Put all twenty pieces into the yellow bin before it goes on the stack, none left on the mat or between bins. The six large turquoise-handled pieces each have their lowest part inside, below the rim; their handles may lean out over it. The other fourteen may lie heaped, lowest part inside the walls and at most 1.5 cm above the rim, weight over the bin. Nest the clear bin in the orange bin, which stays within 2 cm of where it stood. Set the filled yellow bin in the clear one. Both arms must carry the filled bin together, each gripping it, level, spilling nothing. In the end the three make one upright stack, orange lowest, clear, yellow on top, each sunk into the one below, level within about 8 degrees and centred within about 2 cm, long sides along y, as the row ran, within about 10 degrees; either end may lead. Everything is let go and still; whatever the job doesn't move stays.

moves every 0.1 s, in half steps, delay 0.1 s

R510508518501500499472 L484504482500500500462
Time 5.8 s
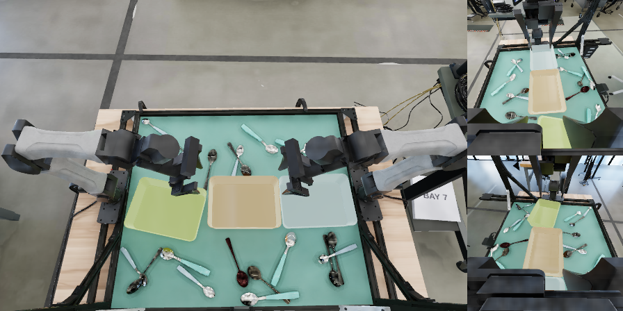C565 R529697317425566496493498600073 L471692317574567497493502400075

R520514538501498499472 L471508464500500500462
R528530551507492493485 L457522452492496506478
R537552554514486485506 L449544452483490515500
R540570545518476475500 L449566458478482526505
R542576545519472471500 L448574456473478532500
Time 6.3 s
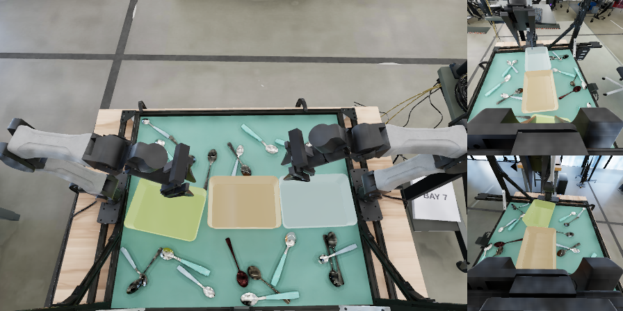C565 R532697326425566498493495600045 L466691310575566493492498400037

R540574545519466471500 L449572455468474534500
R537578546517464470500 L448570453467472535500
R537584543515460470500 L448570453467470538500
R535586541510458471500 L449570452467468541500
R537584540506456476500 L450570451469466542500
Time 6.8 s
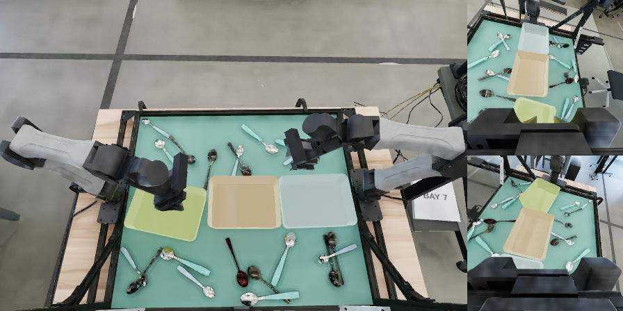C565 R539707338437577494474486596044 L456700300563577489509478403036

R535582539502456480500 L449574449470464543500
R537580537500456486500 L447578448473462546500
R536578534495456490500 L446576449476460546500
R538576533493458496500 L448574451480458547500
R536576531492460500500 L446574452484456546500
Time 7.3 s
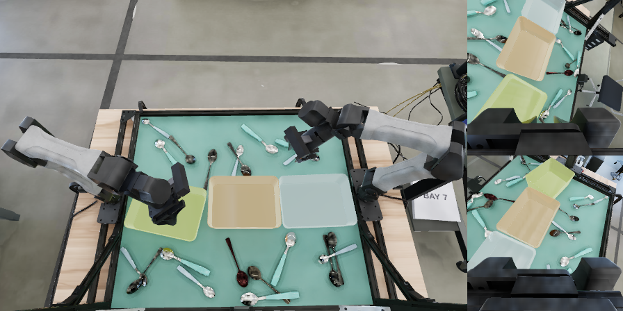C565 R545717349443581484455486588044 L448708290547587487534468412036

R536576529490464505500 L446574452489454541500
R533574526489466509500 L446574455493452540500
R532572527490472510500 L446574458498450537500
R531570529490474513500 L449574463502448535500
R529568530493480510500 L449574466507450531500
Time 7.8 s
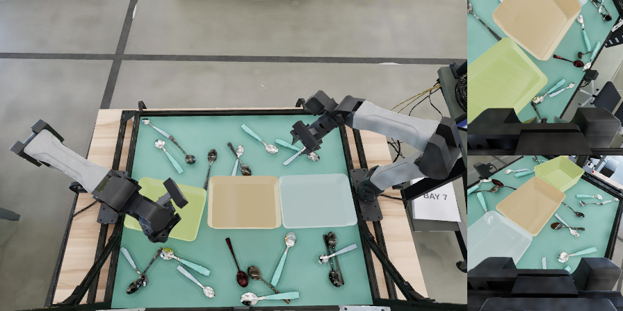C565 R551727359441576474445486582044 L439717279531594489559472425036

R529566530495484509500 L450572469511450527500
R520552514496486504500 L451572470513452524500
R514538497494490500500 L452572472515454519500
R507526487494492500500 L455570477513460515500
R508526486493496499500 L459564486513466512500
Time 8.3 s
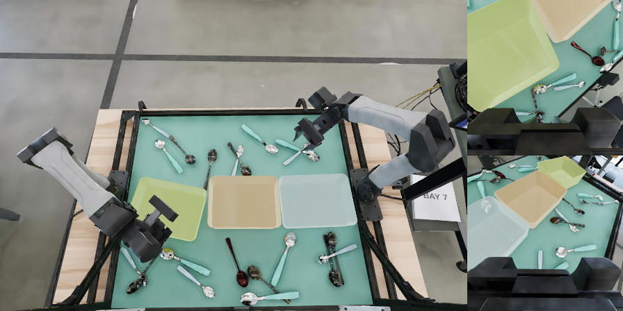C565 R553732365439574471441482579044 L431725268522598498577481439036

R511526486491496497500 L466558493513472510500
R511528486491498495500 L477546501513480507500
R511522488491498495500 L480544503511486505500
R508514491494500497500 L482544505511490505500
R505506494 L479544505511492505500
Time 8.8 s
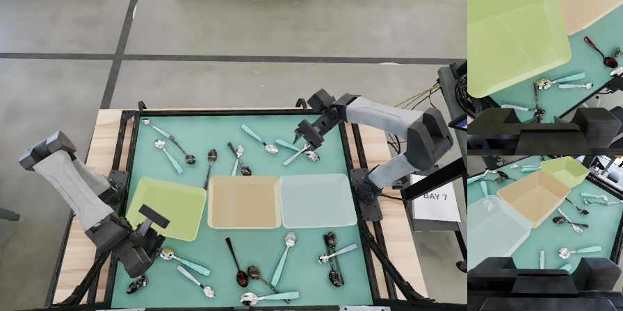C565 R554735363440574468439485578044 L427729264520598501583483447036

R503502497 L476544508511494505500
L476542508511496505500
L479542508511496505500
L479544508511496505500
L481540512511496505500
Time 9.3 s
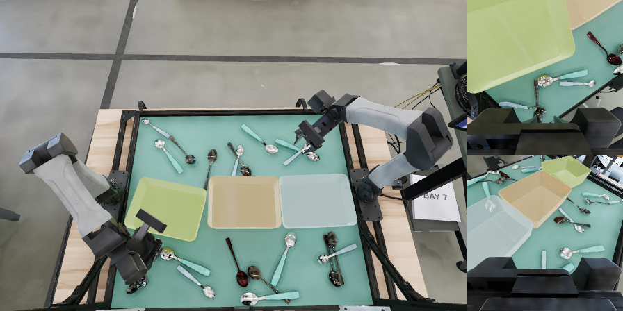C565 R554736363440573467439486578044 L425732261520598502583484447036

L482536516511496505500
L486534520511496505500
L486534520511498505500
L486534520511498505500
L488532519511498505500
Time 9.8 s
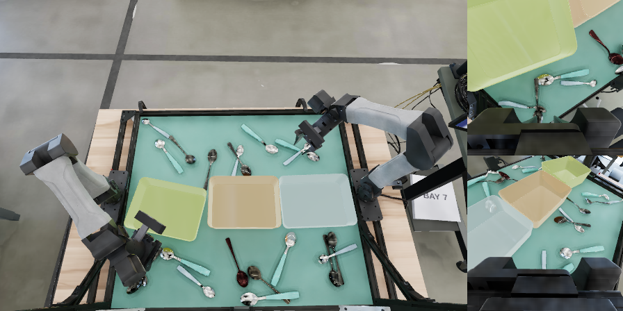C565 R555736363440573467439486578044 L425733262520598503584485448036

L491526516509498505500
L495512509
L496506504
hold
hold
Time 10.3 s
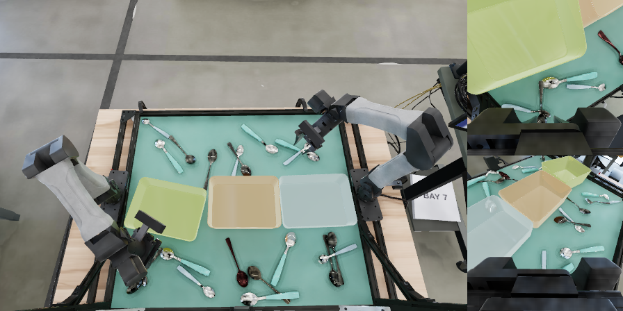C565 R555736363440573467439486578044 L423736263518598507585488448036

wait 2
R496514499497500497500 L499514499504500501500
R493528499493500493500 L496528499507500504500
R490542496490500490500 L496538499510500507500
R487544496490500490500 L496538502510500507500
R484540493491500492500 L497536500510500507500
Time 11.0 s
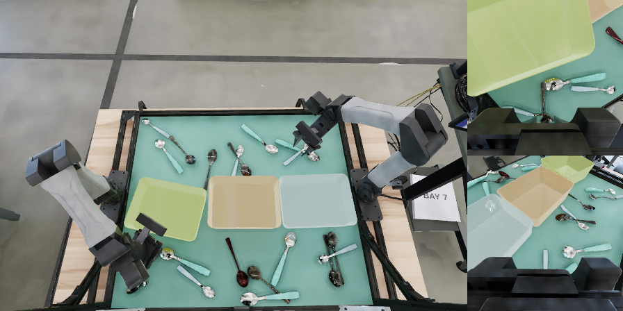C565 R554741363443574464440492579044 L422742264514598512585494448036

R483540489491498492500 L500534500509500505500
R486528492494498495500 L501522499
R487526490494500495500 L501518499503500503500
R486522492497500494500 L503518500503500503500
R487520490 L501518501
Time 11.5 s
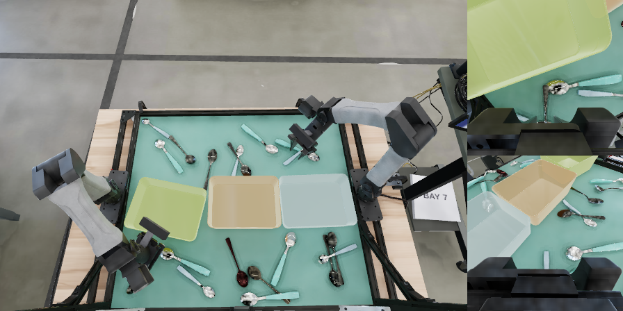C565 R552747362446574461440498580044 L422747264511598517585499447036

R490520490497498494500 L501516501504500504500
R490518493 L501514501
R490518493498498496500 L503512500
R490516493 L506508497501500501500
R491516492 L504508501
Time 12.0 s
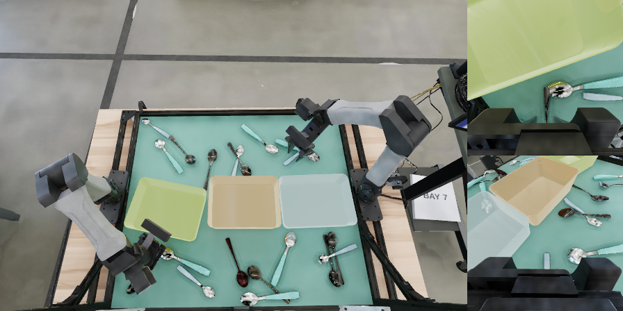C565 R551749361447574459440502580044 L422751264509598519585502447036

R490516493498498496500 L504510501
R494518492 L506506500501500501500
R494518492 L506508500
R491510495 L506506500
R494508495 L507500498
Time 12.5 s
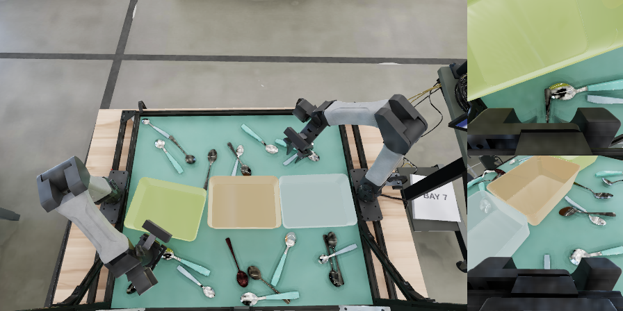C565 R550751360448574458440503580044 L421753265508597521585505447036

R496508496 L507498498
R496508496 L507498498
R496508496 L507498498
R498506496 L507498498
R500506497 L506498497
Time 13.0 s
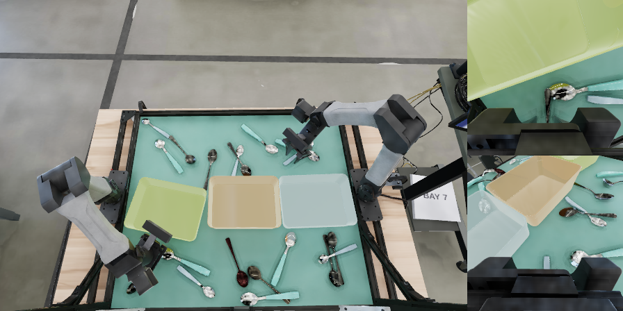C565 R550751360448574458439503579044 L422753265508597521585505447036

R501504499 L504498498
R503504500 L504498498
R503502500 L504498498
L504498498
L503498497
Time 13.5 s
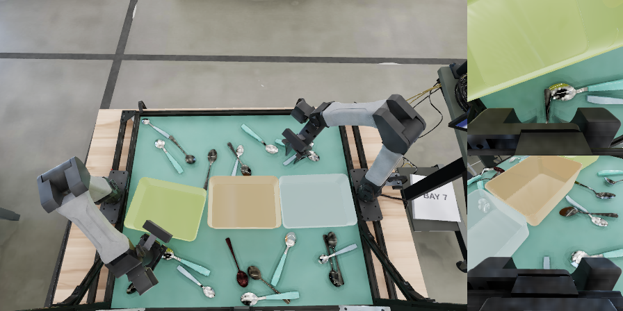C565 R550752360449575458439503579044 L422753265508597521585505447036

L503498497
L503498497
L503498497
L503498497
L503498497
L503498497
L501498496
L501498496
L501498496
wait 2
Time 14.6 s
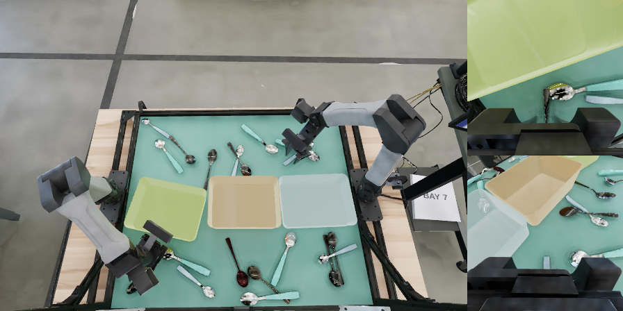C565 R550752360449575458439503579044 L422753264508598521585504447036

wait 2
R501504499 L500502500
R501508499 L499506501
R501508499 L500506500
R501506499 L499506501
R500504500 L497504503
L497502503
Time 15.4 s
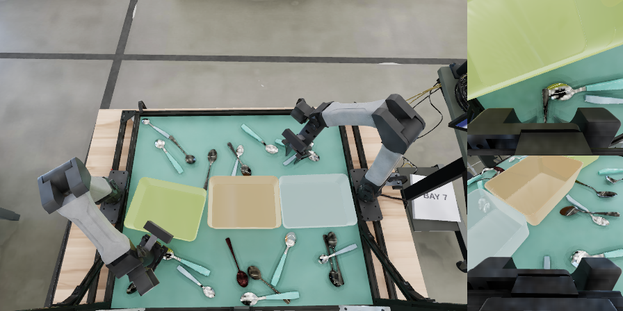C565 R550752360449575458439504579044 L422753264508598520585504447036

R500504500 L497502503
R500504500 L497502503
L497502503
L497502503
L497502503
L497502503
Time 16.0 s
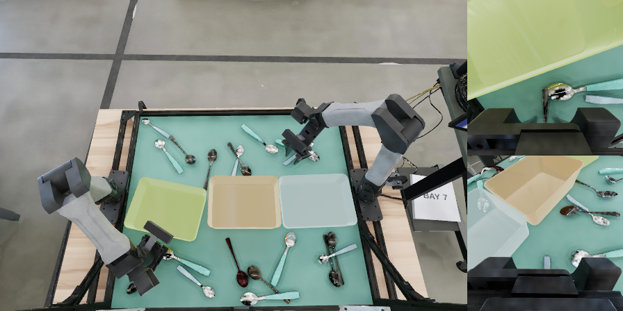C565 R550753360449575458439504579044 L422753264508598520585504447036

L497502503
L497502503
L496502504
L497502503
L497502503
L499502504
L499502504
L497502503
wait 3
R499504499 L500504500
R499506499 L500506500
R501506499 L499506501
R501502499 L499504501
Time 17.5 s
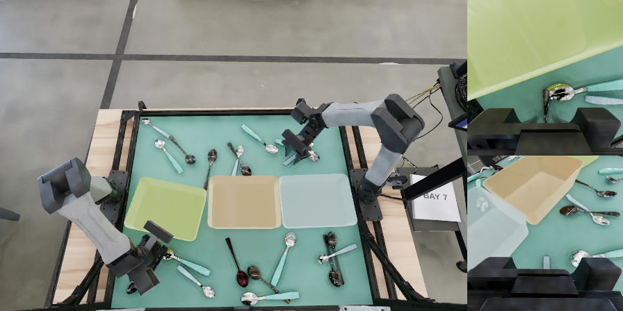C565 R550754360449575458439503579044 L422754264508598520585504447036

L499504501
hold
hold
hold
hold
hold
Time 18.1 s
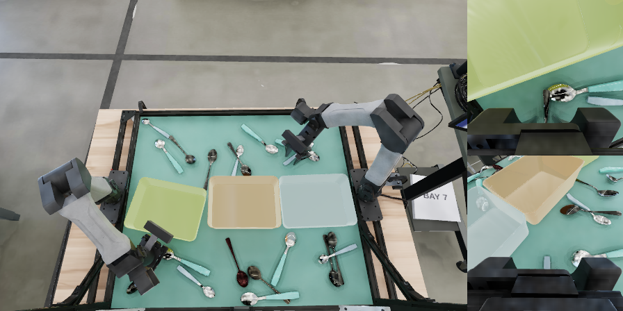C565 R550754360449575458439503579044 L422754264508597521585504447036

hold
R500504500 L500504500
R500506500 L500506500
R500506500 L499506501
R501504499 L499504501
R501504499
hold
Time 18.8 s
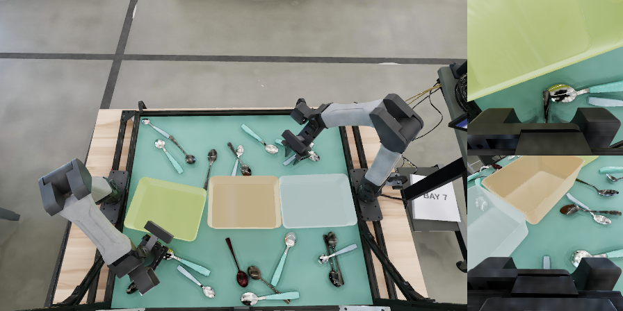C565 R550754360449575458439503579044 L422755264508598521585504447036

hold
hold
hold
hold
R500504500 L500500500500500500464
R500506500 L500500500500500500464
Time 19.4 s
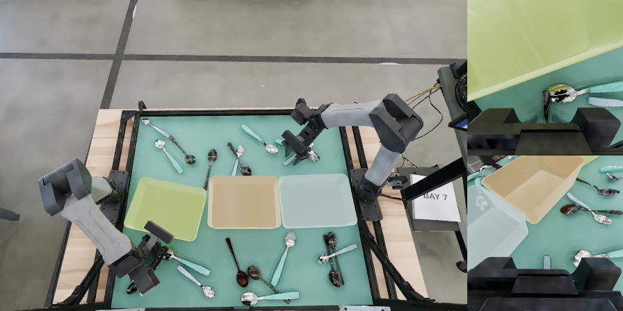C565 R550755360449575458439503579044 L422755264508598521585504447021

R501506499 L499500501500500500479
R501506499 L500500500500500500495
R501506499 L500500500500500500495
R501506499 L500500500500500500495
R501506499 L500476500
R501506499 L500452500
R501506499 L504434496
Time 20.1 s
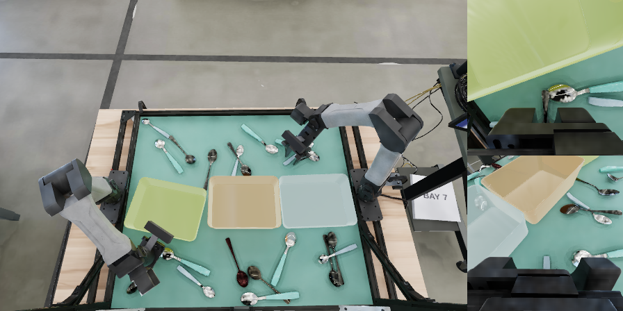C565 R550755360449575458439503579044 L421755266507597523585507447005

R501506499 L516422477490500493495
R501506499 L523420467486500489495
R501506499 L520440472487500490495
R500506497 L516448477488500492495
R500506497 L514452480490500493495
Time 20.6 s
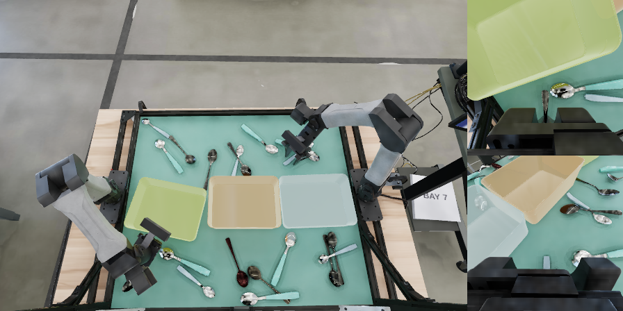C565 R550755360449575458439503579044 L421747266505597524585508447005

R501506499 L514448480490500493495
R501506499 L515448478488500492495
R501506499 L515450478488500492495
R501506499 L514450480490500493495
R501506499 L515450481490500493495
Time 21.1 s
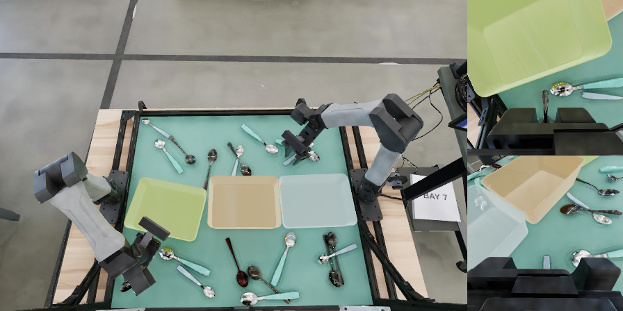C565 R550755360449575458439503579044 L421743266505597525585509447005

R501506499 L516456480488500492495
R501506499 L514460480488500492495
R501506499 L512464481490500493495
R501506499 L512466481490500493495
R501506499 L514468480488500492495
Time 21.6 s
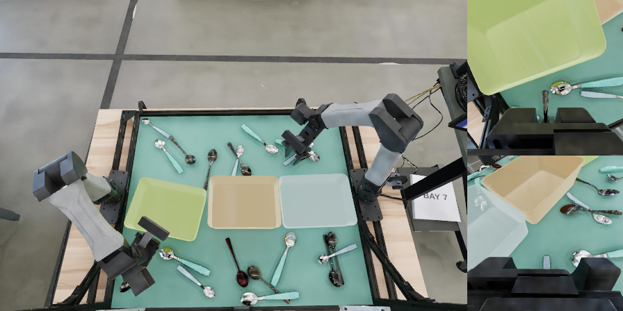C565 R550755360449575458439503579044 L421742266505597525585509447005

R501506499 L514468483490500493495
R501506499 L511472486491500495495
R501506499 L505484491494500497495
R501506499 L501496499
R501506499
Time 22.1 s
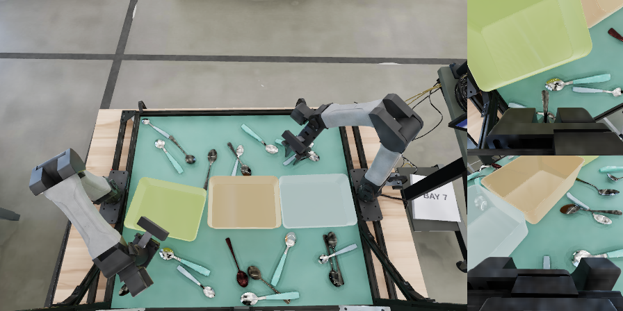C565 R550755360449575458439503579044 L423738264508598520585503447005

R501506499
R501506499499500499460 L503488520
R501504499499500499460 L508474538
R504504496497500497471 L511466552
R505502494497500497489 L512468558
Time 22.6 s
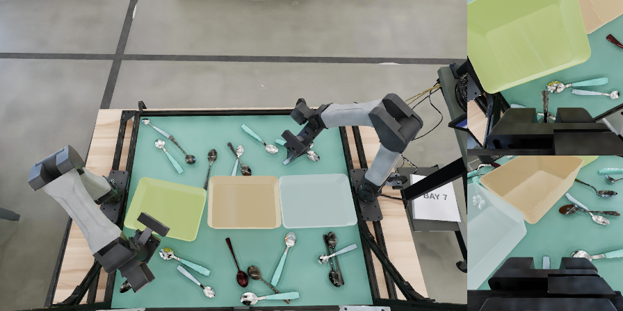C565 R549755361448575459439501579012 L424733268509598519586502449005

R505502494497500497489 L509474561503506503495
R505502494497500497489 L508476565504510504495
R500474494 L506478566503520506495
R493446493 L506478566502530507495
R477424492 L505480565500540508495
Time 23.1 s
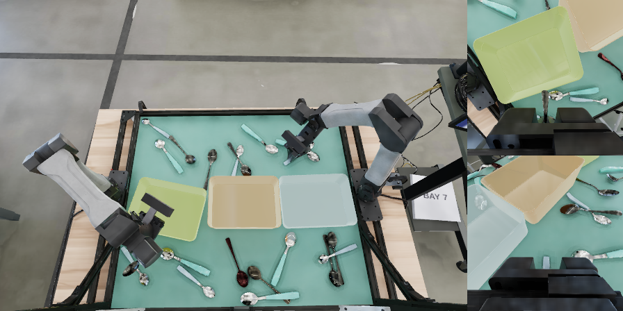C565 R552755358452575455439509579011 L428725279509598517584501446005

R448402506509500508490 L502482565500546508495
R434394509513502512490 L502492565497552509495
R435396505512502511490 L501500566497556509495
R455422504509504508490 L496522565499560510495
R471446508507504507490 L496542560500562508495
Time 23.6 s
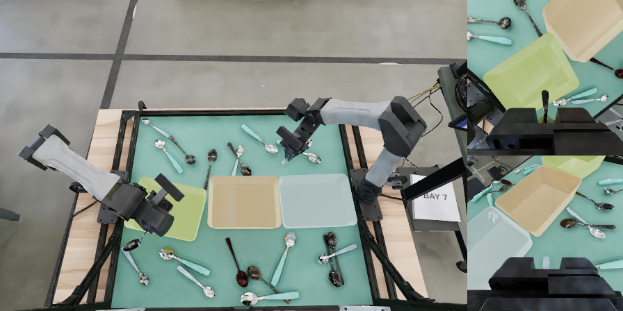C565 R544743356452575454438508578011 L432721292513598513570500429005

R485462510507504507490 L489562550502564510495
R486464512507502507490 L486570544502562507495
R486464512509502508490 L481574535503558506495
R485464513509502508490 L481576529506556505495
R486468512509500508490 L481578523506550505495
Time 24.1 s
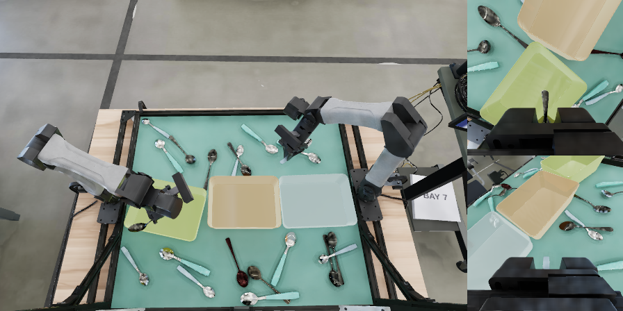C565 R543739356451575455439507579011 L435732301519598507540499408005

R490480507507500504490 L481582523506544505495
R496494502 L478580520506530508495
R501500499 L475574518506520511495
L475568515505512513495
L475552512503508514495
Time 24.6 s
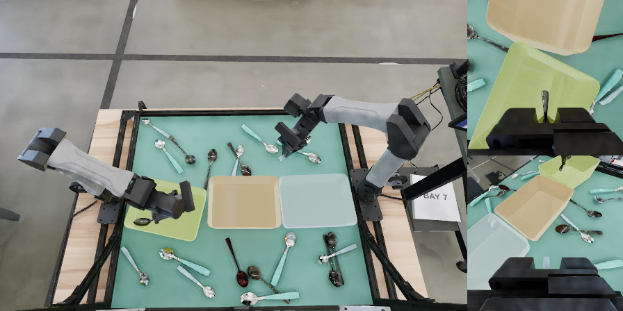C565 R542737357450575458439504579011 L436742303524597505524499403005

L475546512502504513495
L478544509502504510495
L476546511503502511495
L473546511503502514495
L476544511502502513495
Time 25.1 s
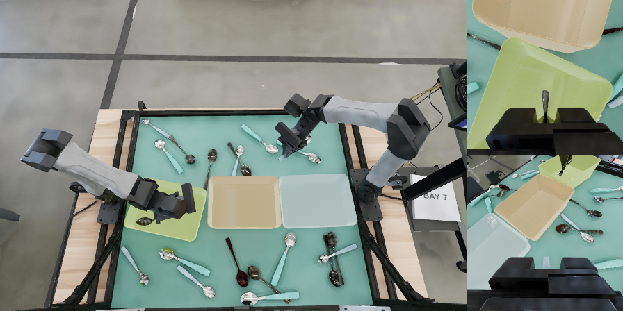C565 R542737357450575458439504579011 L436747304523597505521500402005

L476542511502500513495
L475542509502502513495
L473536508502502513495
L473530508500502511495
L475526506502500510495
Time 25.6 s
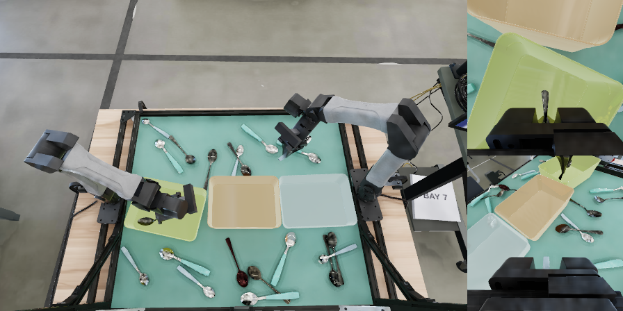C565 R542737357450575458439504579011 L436751304523597505521500402005

L475526506502500510495
L476524505502500510495
L476524505502500510495
L480520503500500508495
L487512502
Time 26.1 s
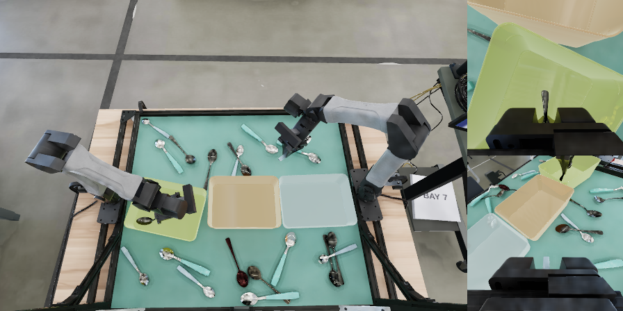C565 R542737357450575458439504579011 L434753305520598506521501402005

L496504499
hold
hold
hold
R484476493 L501500501500500500532
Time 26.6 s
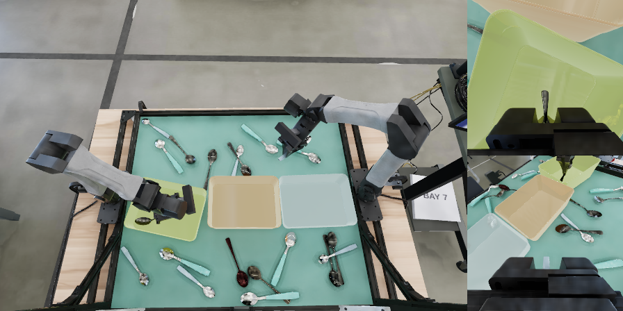C565 R542737357450575458439504579011 L433754305518598505521501402005

R468452487 L501500501500500500532
R453432483 L501500501500500500526
R464452488
R467466488500506497490 L497470494501506501500
R468476484498508493490 L494442489501512501500
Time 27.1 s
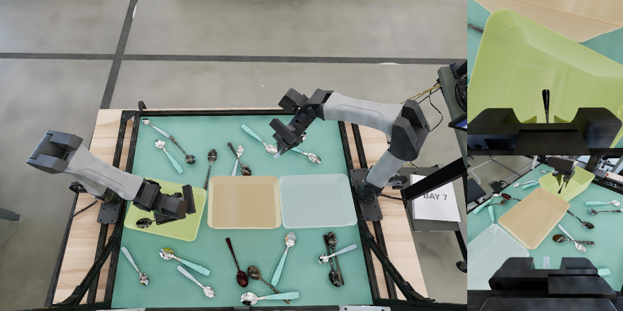C565 R535726355448575458438501579011 L432754305517598506521502402037

R461474480500508492490 L502418480499516499500
R454480479501512490490 L519406460495530490500
R448490479501514487490 L514404450494540492500
R443504476499518483490 L498420443494548497500
R437514479501520482490 L493432441494550497500
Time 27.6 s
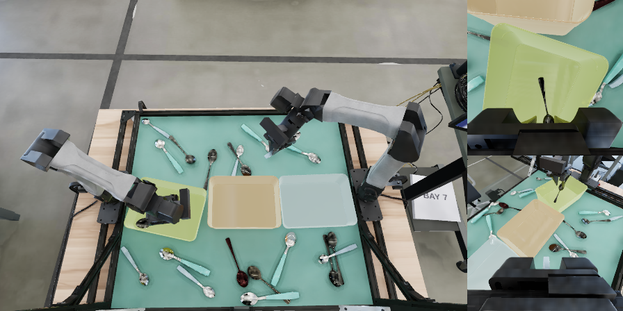C565 R524717350447576463441499581011 L428740301511599505504505400037

R436522481501522482490 L485448437496550499500
R434524482502524483490 L482458434496550502500
R432524482504526487490 L480472434497550503500
R432524482504526490490 L478484436499550504500
R433526481503528491490 L473492436500550506500
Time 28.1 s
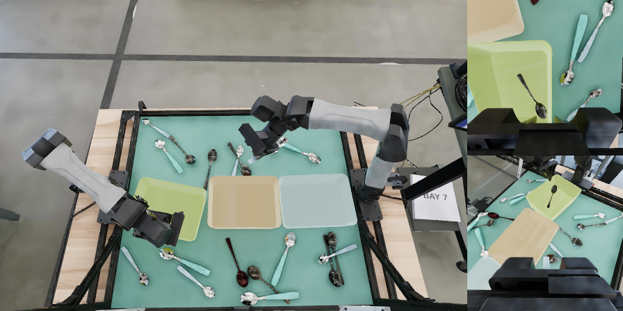C565 R511715344447579470448498585011 L424734291508600501474503404037

R432526482503528491490 L473494436500550506500
R430528481503530494490 L472498433500550506500
R429528482503530497490 L472502433500548506500
R430530481501532499490 L471508434500546506500
R430530481500532500490 L471510434500544506500
